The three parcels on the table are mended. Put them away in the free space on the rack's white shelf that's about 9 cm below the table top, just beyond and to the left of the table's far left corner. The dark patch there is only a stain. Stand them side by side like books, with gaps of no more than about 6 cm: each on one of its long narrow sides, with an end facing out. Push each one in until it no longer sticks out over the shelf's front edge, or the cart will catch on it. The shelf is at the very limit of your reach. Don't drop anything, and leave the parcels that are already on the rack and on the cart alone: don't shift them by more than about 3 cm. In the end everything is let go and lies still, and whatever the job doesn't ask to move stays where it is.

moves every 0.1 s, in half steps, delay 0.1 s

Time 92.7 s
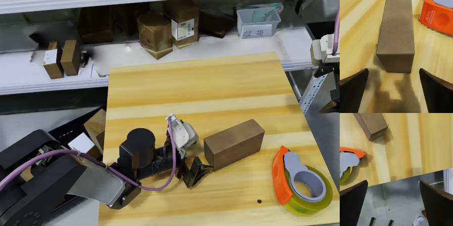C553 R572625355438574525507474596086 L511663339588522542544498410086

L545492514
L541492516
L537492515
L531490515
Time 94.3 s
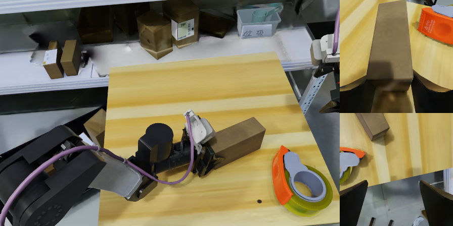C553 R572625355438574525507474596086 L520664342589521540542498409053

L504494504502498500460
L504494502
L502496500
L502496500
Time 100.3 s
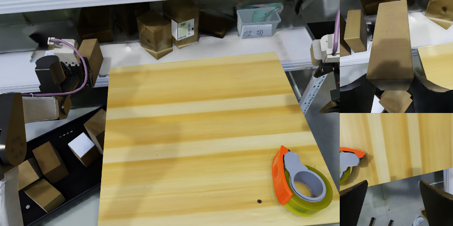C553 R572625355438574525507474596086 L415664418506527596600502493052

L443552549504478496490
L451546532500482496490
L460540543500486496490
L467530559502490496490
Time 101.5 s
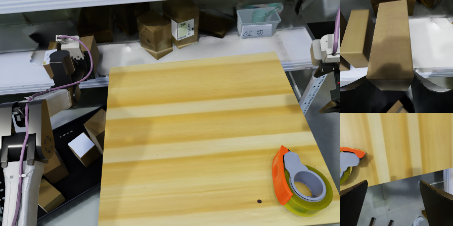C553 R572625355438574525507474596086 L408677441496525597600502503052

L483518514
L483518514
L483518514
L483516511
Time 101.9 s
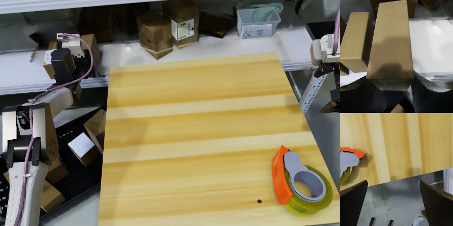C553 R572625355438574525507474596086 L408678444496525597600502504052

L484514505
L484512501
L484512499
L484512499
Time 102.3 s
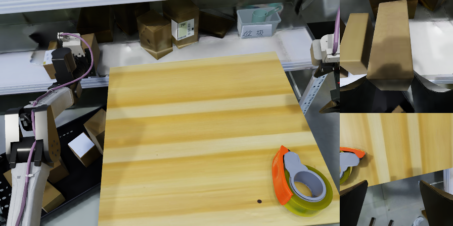C553 R572625355438574525507474596086 L407678445496525597600502504052

L484514499
L486512499
L486510497
L490502499
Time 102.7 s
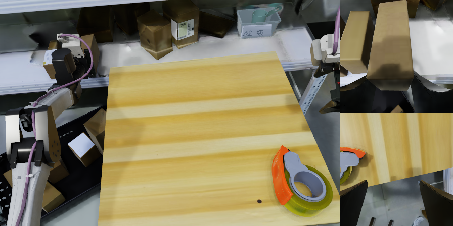C553 R572625355438574525507474596086 L406680445495526597600501505052

L496500500
hold
hold
hold
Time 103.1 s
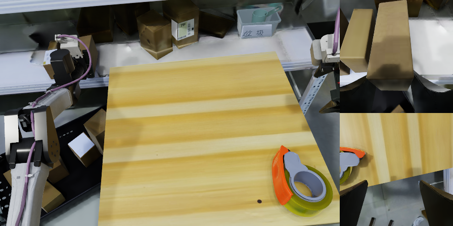C553 R572625355438574525507474596086 L405680445494526596600501506052

L502506500
L500512500
L500514500
L500514500502502500490
L498512502
L498508502
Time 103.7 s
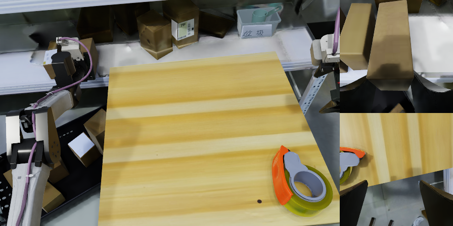C553 R572625355438574525507474596086 L405683445494526596600500506052

L498512502
L498510502
L498508502
L498510502
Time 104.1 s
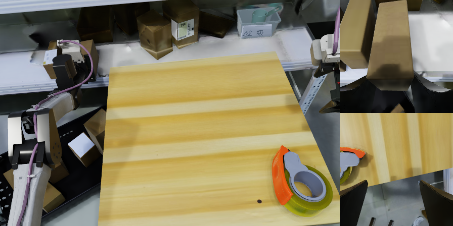C553 R572625355438574525507474596086 L405685445494526596600501506052

L498514502
L498516502
L498520500
L498524498
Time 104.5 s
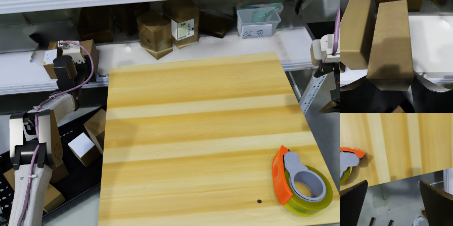C553 R572625355438574525507474596086 L405686445494525597600501506052

L498528496
L498532496
L498536496
L499538494
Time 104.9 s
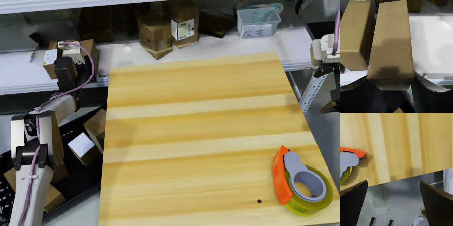C553 R572625355438574525507474596086 L405687446494523597600501506052

L499544492
L500500500500500500490
hold
hold
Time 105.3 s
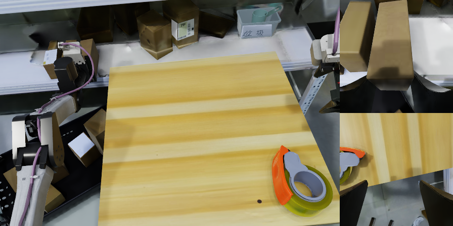C553 R572625355438574525507474596086 L405687446494522597600500506052

hold
L500502500500500500531
L500502500500500500531
L500502500500500500526
hold
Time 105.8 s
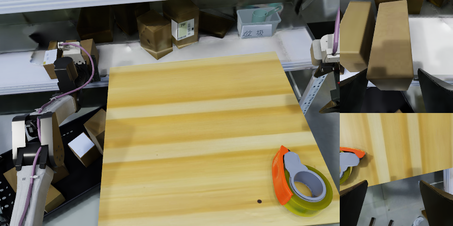C553 R572625355438574525507474596086 L405687446494522597600500506081

hold
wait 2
L502502474
L503502448
L504502434496500500493
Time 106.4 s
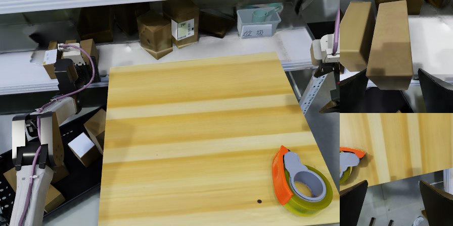C553 R572625355438574525507474596086 L405691442494523597600500506081

L503464446504500500493
L501430472516500501480
L499422488520500502484
L499434492520500502475
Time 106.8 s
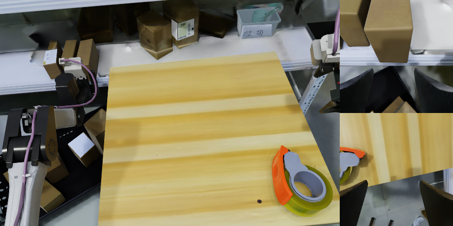C553 R572625355438574525507474596086 L406691435494520598600500506060

L499448490516500501483
L499454488516500501475
L497450488516500501484
L497452506514500501487
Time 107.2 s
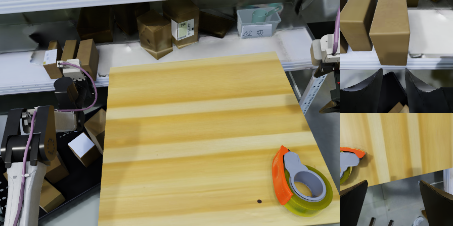C553 R572625355438574525507474596086 L406689433494512599600500506028

L496456524510500501500
L496454542508500501500
L495462552508500501500
L497494530
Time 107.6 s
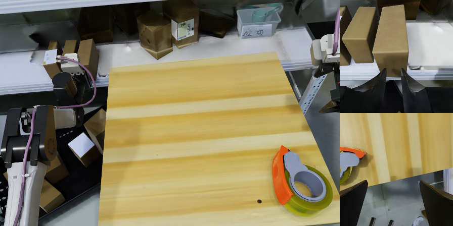C553 R572625355438574525507474596086 L406681440494506600600501506024

L498520520
L498524520
L498514524
L498502518
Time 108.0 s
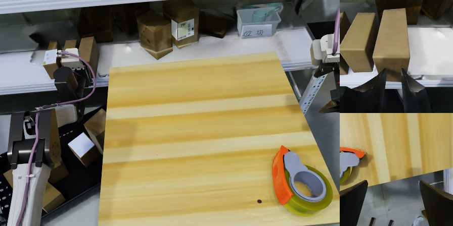C553 R572625355438574525507474596086 L405684444494507600600501506024

L499500514
L499502514
L501504516
L501506516
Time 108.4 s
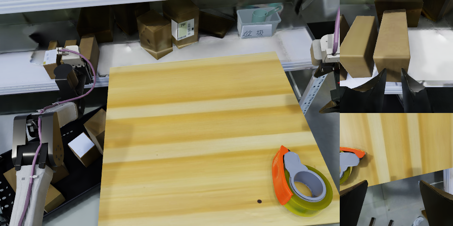C553 R572625355438574525507474596086 L405683446494507600600501506024

L501506516
L501506512
L501506506
L502506502
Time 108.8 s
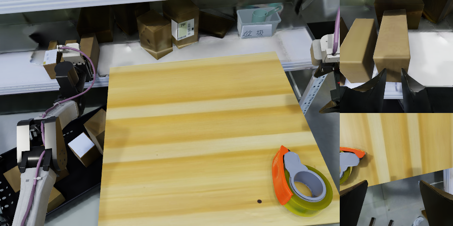C553 R572625355438574525507474596086 L405683449494507600600501506024

L502506500
L502506498
L502506498
L502506498
L502506498
L502506498
L502506498
L502506498
L502506498
L502506498
L500506498
L500506498
L500506498
L500506498
L500506500
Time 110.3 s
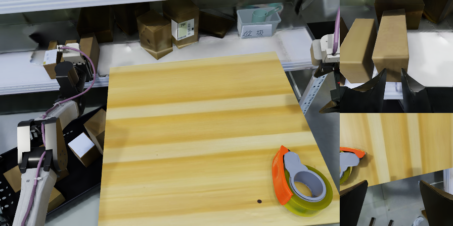C553 R572625355438574525507474596086 L405683449494507600600501506024

hold
hold
hold
hold
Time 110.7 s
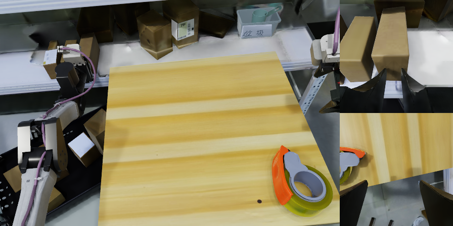C553 R572625355438574525507474596086 L405684449494507600600501506024

L500494502
L500492502
L500492502
L502492502
L502480474
L501470446
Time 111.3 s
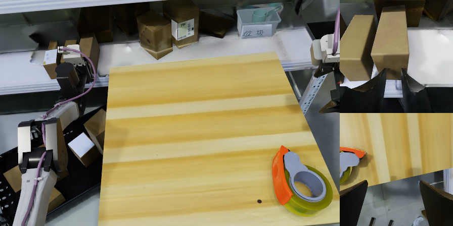C553 R572625355438574525507474596086 L405686447494507600600501506024

L501464448
L494414455502500500513
L484382454504500500513
L479374448504500500508
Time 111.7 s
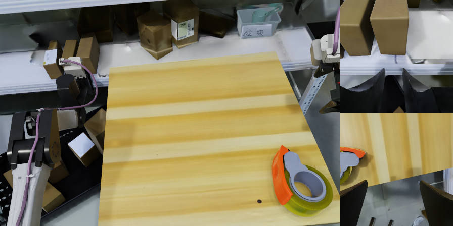C553 R572625355438574525507474596086 L406690436494516599600500506036

L463376444500500502517
L455388442494502501517
L453398438490504501526
L456400436490506501517
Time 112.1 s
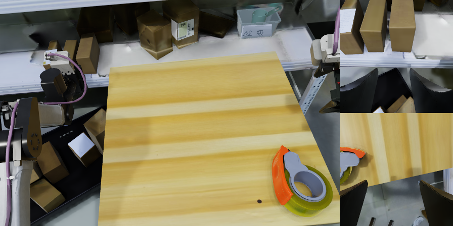C553 R572625355438574525507474596086 L400679427492521597600500509056

L462402436490508501526
L464402436490508501517
L480418458496508504510
L492436479504508504500
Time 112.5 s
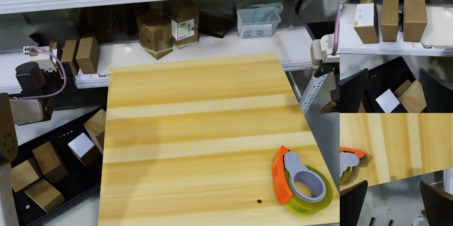C553 R572625355438574525507474596086 L392670418492531595600499509086

L505458488504508502500
L509474489502508502500
L507472489502506502500
L505470488504506502500
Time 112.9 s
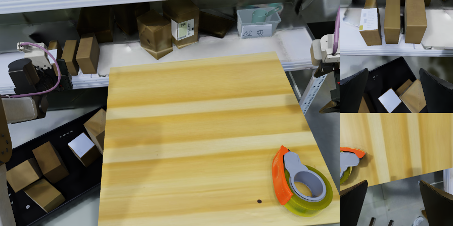C553 R572625355438574525507474596086 L392667417493531595600500508086

L503468492504504502500
L500468498506504503500
L498480500
L496496498
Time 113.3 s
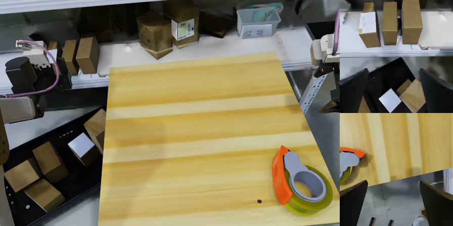C553 R572625355438574525507474596086 L393662416495529596600501505086

L496506498
L498504500
hold
hold
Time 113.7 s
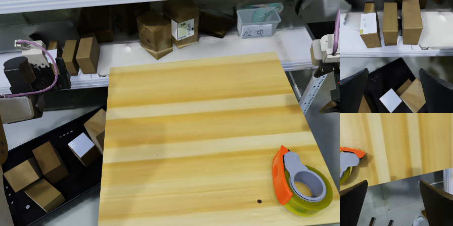C553 R572625355438574525507474596086 L392663415495529595600501505086

hold
hold
hold
L500504500
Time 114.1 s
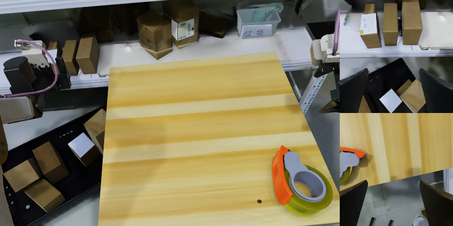C553 R572625355438574525507474596086 L392663416495529596600501505086

L500504500
L500504500
L500504500
L500504500
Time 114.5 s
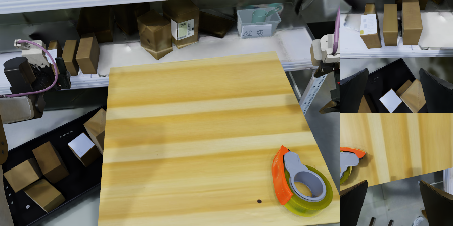C553 R572625355438574525507474596086 L392662416495529596600501505086

L500504500
L500504500
hold
L500504500
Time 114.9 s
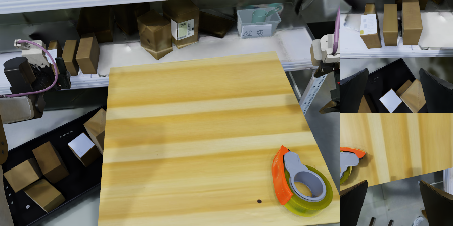C553 R572625355438574525507474596086 L392662416495529596600501505086

done
